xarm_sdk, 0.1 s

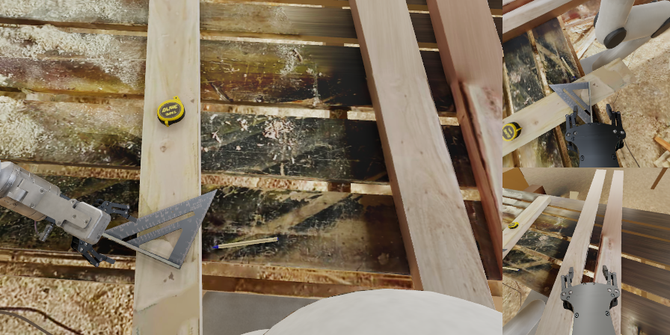R 359 -422 267, 74 33 -59, 39 -92 -3, 71. L 232 306 177, -19 -54 -82, -94 33 0, 70. Camera 124 68 845, 35 2 -94, 6 -100 0
right.set_servo_cartesian([359.1, -421.5, 266.9, -177.3, -53.9, 20.5])
right.set_gripper_position(850)
left.set_servo_cartesian([231.5, 306.5, 177.0, 179.9, -34.6, -109.3])
left.set_gripper_position(839)

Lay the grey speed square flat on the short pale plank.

left.set_servo_cartesian([231.1, 308.0, 177.3, 179.8, -34.4, -109.2])
left.set_gripper_position(850)
